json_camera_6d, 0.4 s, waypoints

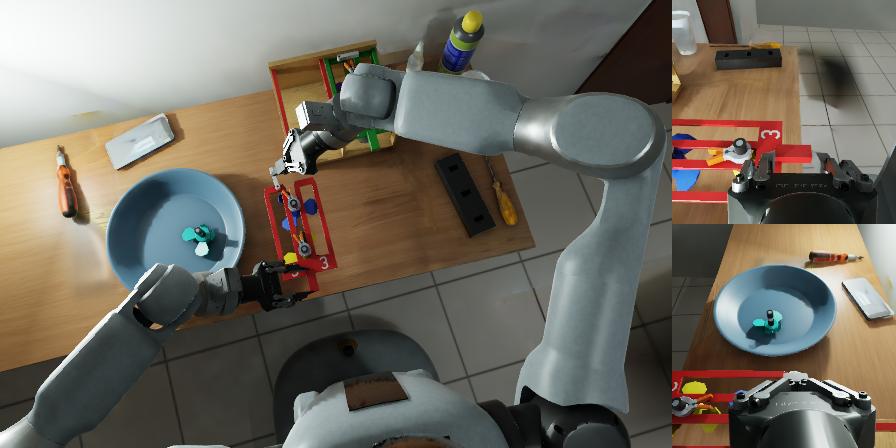R -125 -100 983, -62 33 71, -25 -94 22, 0. L -55 115 986, 74 -2 67, 25 93 -25, 44. Camera 1109, 0 -23 -97
{"right": {"position": [-0.125, -0.100, 0.983], "rotation": [-0.744, 0.044, -0.667, -0.254, -0.942, 0.221], "gripper": 0.000}, "left": {"position": [-0.055, 0.115, 0.986], "rotation": [0.626, -0.355, -0.694, 0.254, 0.934, -0.250], "gripper": 0.044}}

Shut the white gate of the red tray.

{"right": {"position": [-0.142, -0.095, 0.997], "rotation": [-0.744, 0.038, -0.667, -0.247, -0.943, 0.222], "gripper": 0.000}, "left": {"position": [-0.050, 0.118, 0.984], "rotation": [0.627, -0.356, -0.693, 0.256, 0.934, -0.249], "gripper": 0.000}}
